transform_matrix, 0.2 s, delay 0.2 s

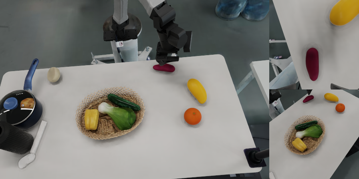R 262 207 108, 5 27 -96, 96 -27 -3, 74. Camera 826 75 879, -46 -1 -89, 5 100 -4
matrix: 0.269 0.962 0.047 0.262 0.925 -0.272 0.265 0.207 0.268 -0.028 -0.963 0.108; gripper: 0.074

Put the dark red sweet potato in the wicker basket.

matrix: 0.204 0.979 0.030 0.255 0.949 -0.205 0.241 0.219 0.242 -0.021 -0.970 0.084
